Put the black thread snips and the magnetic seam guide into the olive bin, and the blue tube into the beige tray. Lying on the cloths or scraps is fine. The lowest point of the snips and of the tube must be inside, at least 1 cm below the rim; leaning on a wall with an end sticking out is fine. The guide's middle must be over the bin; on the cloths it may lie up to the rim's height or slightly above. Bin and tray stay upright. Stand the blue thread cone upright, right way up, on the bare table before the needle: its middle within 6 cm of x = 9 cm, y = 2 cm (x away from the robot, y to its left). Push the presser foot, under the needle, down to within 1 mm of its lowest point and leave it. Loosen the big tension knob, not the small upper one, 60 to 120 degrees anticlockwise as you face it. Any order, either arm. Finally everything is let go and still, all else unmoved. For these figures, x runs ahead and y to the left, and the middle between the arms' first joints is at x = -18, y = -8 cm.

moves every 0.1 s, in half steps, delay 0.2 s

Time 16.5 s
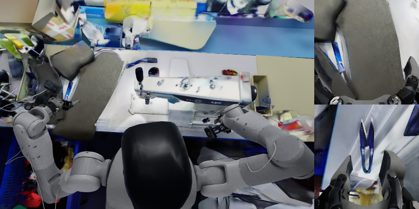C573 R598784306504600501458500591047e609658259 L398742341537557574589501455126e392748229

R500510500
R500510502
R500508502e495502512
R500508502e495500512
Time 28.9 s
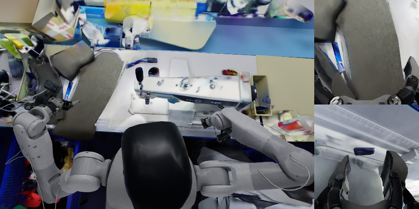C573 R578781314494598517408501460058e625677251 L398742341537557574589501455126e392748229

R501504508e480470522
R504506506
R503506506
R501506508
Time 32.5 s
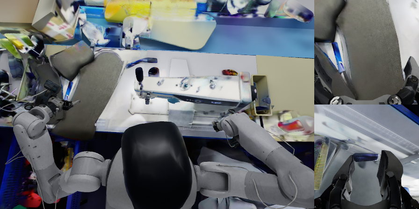C573 R598766305507597523411517457040e609657230 L398742341537557574589501455126e392748229

R598434474510500481490e427470424
R598434475510500479490e424474436
R602434473510500477490
R600434473510500481490
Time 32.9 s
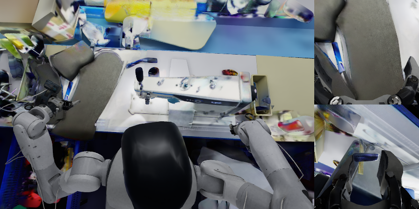C573 R618753300521593529416532456040e598652215 L398742341537557574589501455126e392748229

R561458485507502489490
R522484498504502496490e482494496
Re489492507
hold
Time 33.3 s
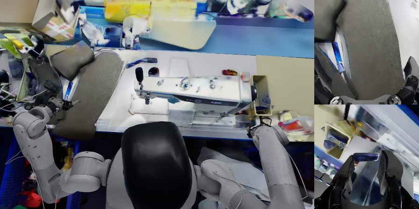C573 R628746298527590533419540458040e592651208 L398742341537557574589501455126e392748229

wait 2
R502498502e498498502
R510500505502502502490e499494512
R525500512504504502490e498486526
R540502517504506502490e500480542
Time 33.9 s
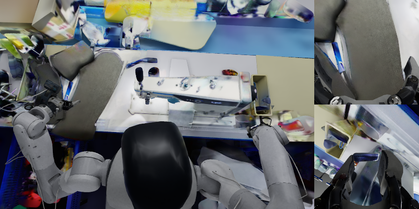C573 R628746298527590534418540458040e591650211 L398742341537557574589501455126e392748229

R554504521504508500490e501476558
R568504526504508498490e500474572
R583502529506508496490e499476586
R595498530505508494490e496478597
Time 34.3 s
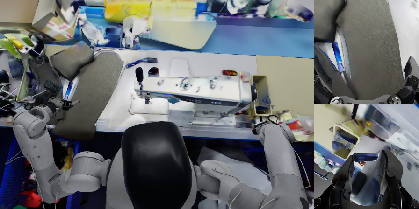C573 R638746303527589536417541463040e590646221 L398742341537557574589501455126e392748229

R603494531505506488490e495484607
R610488537505502484490e496494615
R612484541504496482490e496504621
R608478547502490478490e495516627
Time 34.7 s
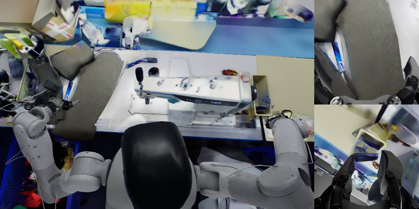C573 R660744313535584542420550468040e590644244 L398742341537557574589501455126e392748229

R599476556500484476490e493528629
R584474567498476474490e491540627
R567478577496470474490e491552623
R544486589494464476490e490564615
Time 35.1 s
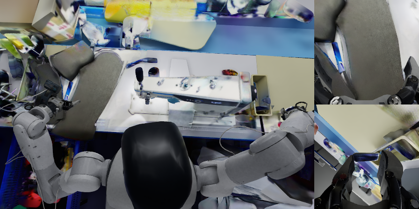C573 R676739324541577549431561461040e589648266 L398742341537557574589501455126e392748229

R520498595490460481490e489574609
R496512599487456485490e488580599
R474528597483452487490e487584587
R456544590481452492490e486586575
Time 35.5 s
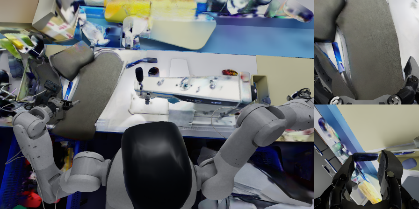C573 R679738343535574557454567441040e587662287 L398742341537557574589501455126e392748229

R443556581480454498490e487586563
R434564568478456500490e488582551
R432568554480460502490e489576541
R435566540482464504490e491566531
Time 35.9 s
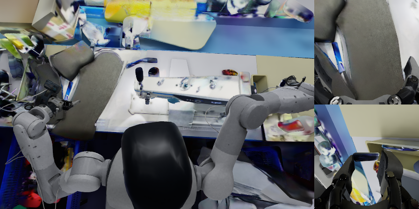C573 R665749362515582555481557420040e584679301 L398742341537557574589501455126e392748229

R446558525484472503490e494556523
R459544516486480503490e495540514
R475526510492488503490e499524508
R490510503e500510504
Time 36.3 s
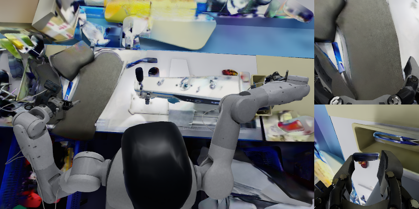C573 R656759366503587549494549413040e583688305 L398742341537557574589501455126e392748229

hold
hold
hold
hold
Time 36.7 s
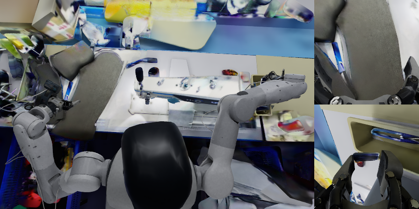C573 R654760367502588548495548412040e583691306 L398742341537557574589501455126e392748229

R500512502
R500524502
R500532502
R500532502e499530508
R500532502e499530508
R502526498
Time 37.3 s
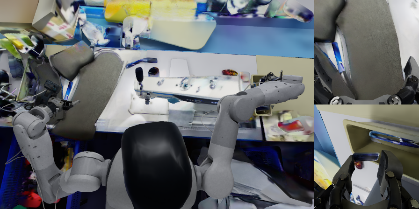C573 R654765367502587549495549413040e583693307 L398742341537557574589501455126e392748229

R500522502
R500526502
R500532500
R500532502
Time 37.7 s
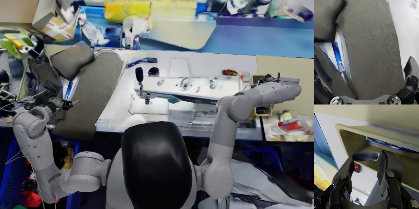C573 R655770367502588548495548412040e583697308 L398742341537557574589501455126e392748229

R500532502
R498524502
R500512500500500500514
R500504502500500500509
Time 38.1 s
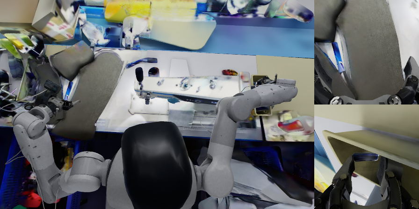C573 R655776367502588548495548412040e584700308 L398742341537557574589501455126e392748229

R500500502500500500508
hold
hold
hold
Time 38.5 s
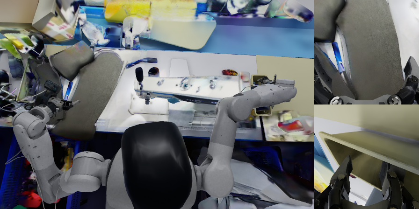C573 R654776368502588548496548412048e584700308 L398742341537557574589501455126e392748229

R500466498
R499432494
R502412476
R502414456
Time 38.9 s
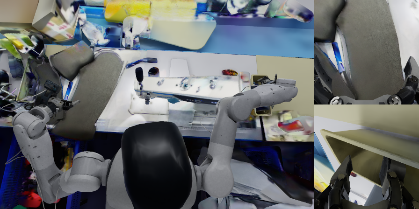C573 R654771367502588547495547412048e583697308 L398742341537557574589501455126e392748229

R505420437
R504426429
R504430425
R504430425
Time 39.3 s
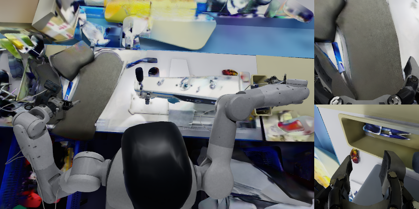C573 R654755356501588547496547412048e579688306 L398742341537557574589501455126e392748229

R502456458e488484497
R503482486
hold
hold
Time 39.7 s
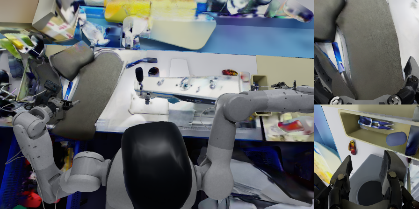C573 R655746347502588548495548412048e577683305 L398742341537557574589501455126e392748229

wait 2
L498502500e496496500
L494508503494500499500e484484499
L488518505486500499500e468464499
L485526507480502500500e456446500
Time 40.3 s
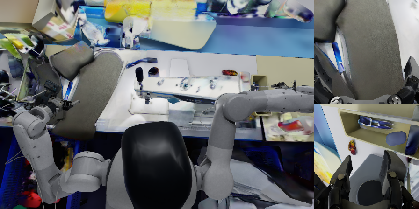C573 R654746346502588548495548412048e576683305 L397743341537558573589500455126e390746229

L479536510476500500500e448430502
L471544513472498500500e445416509
L467550513466496501500e444404521
L461554515464492503500e447394535
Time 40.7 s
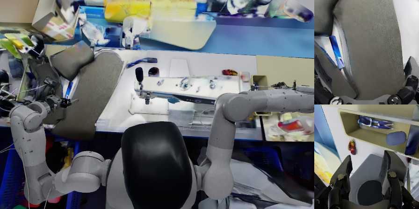C573 R654746346502588548495548412048e576683305 L393748343538568563589492455126e381733231

L458556520464490507500e456390546
L456560522463490509500e465390561
L456558526465488513500e476394574
L456558528469486517500e489404581
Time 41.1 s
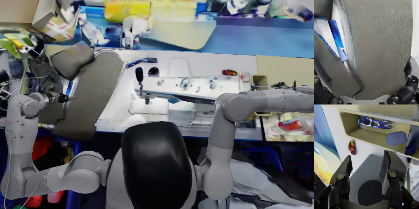C573 R654746346502588548495548412048e576683305 L385760348530584545593485466126e372710241

L462556529471488519500e502416588
L467552531475490518500e510432591
L473544534481490518500e517446587
L474538530485492517500e521456577
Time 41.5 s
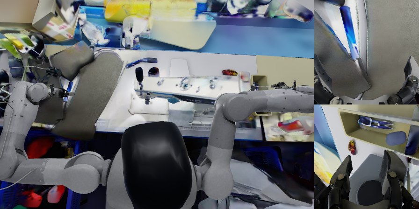C573 R654746346502588548495548412048e576683305 L378769354519593532596489475126e371695255

L480530528489494515500e522470564
L486526519491496511500e518482551
L493518511495498506500e513492531
L496508504e505498512
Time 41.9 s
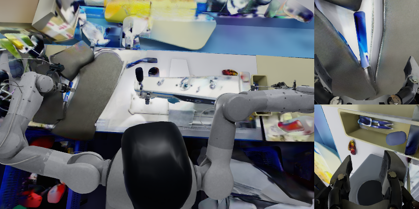C573 R654746346502588548495548412048e576683305 L375775360507597525598498480126e374688268

L498504500
hold
hold
hold
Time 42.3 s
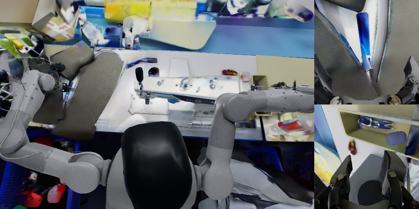C573 R654746346502588548495548412048e576683305 L374776360506597524598498480126e375687271

L500504502500498500460
L500508502500498500460
L500510502500498500460
L500508500500500500460
L500508500500500500460
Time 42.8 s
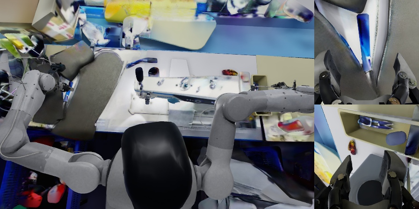C573 R654746346502588548495548412048e576683305 L374777361506597524598498482076e376687271

L498510500498498500465
L498512500498498500481
L498510500500500502493
L500510498
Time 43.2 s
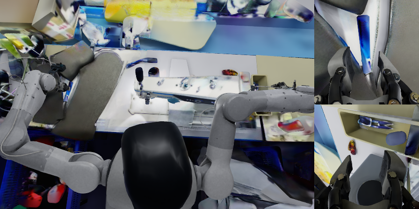C573 R654746346502588548495548412048e576683305 L374778361506597524598498482036e376687272

L500512498498498500500
L500514498
L498510500
L498510498
